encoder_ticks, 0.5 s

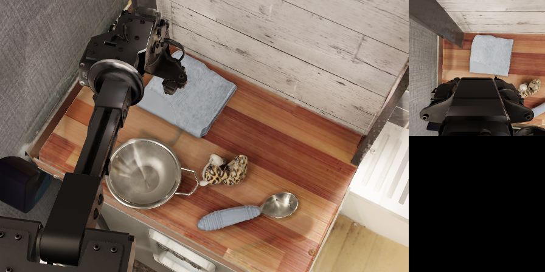R joints 20 5 16 6 54 14, 328 117 136, 21 11 -97, 5 -99 -11, 49. Camera 26 -118 864, 33 18 -93, 47 -88 0
2280,2106,2235,2114,2662,2210,49

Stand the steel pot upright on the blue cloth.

2197,2135,2258,2255,2692,1845,43
